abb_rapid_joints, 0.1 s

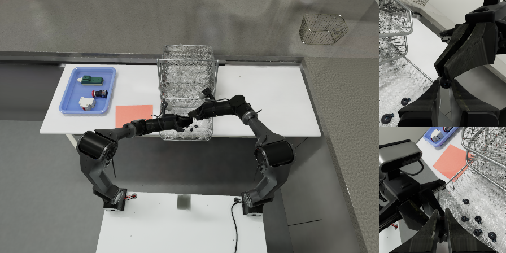R joints 17 96 -67 68 57 -64, 325 -24 204, 13 84 -52, 74 -43 -52, 6. L joints -24 101 -45 62 -56 -71, 307 -17 179, 29 -93 -20, -75 -36 56, 14. Camera -161 -27 978, 48 1 -88, 3 -100 0
T_ROB_R: MoveAbsJ [17.1,96.4,-67.3,67.9,57.1,-63.7], vmax, fine, tool0;
T_ROB_R: g_MoveTo 6.1;
T_ROB_L: MoveAbsJ [-24.2,100.7,-45.4,62.3,-56.1,-70.9], vmax, fine, tool0;
T_ROB_L: g_MoveTo 14.1;

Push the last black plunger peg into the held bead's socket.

T_ROB_R: MoveAbsJ [17.7,97.3,-67.7,67.5,57.2,-63.8], vmax, fine, tool0;
T_ROB_R: g_MoveTo 0.8;
T_ROB_L: MoveAbsJ [-24.4,100.6,-45.4,62.3,-56.2,-70.9], vmax, fine, tool0;
T_ROB_L: g_MoveTo 0.0;
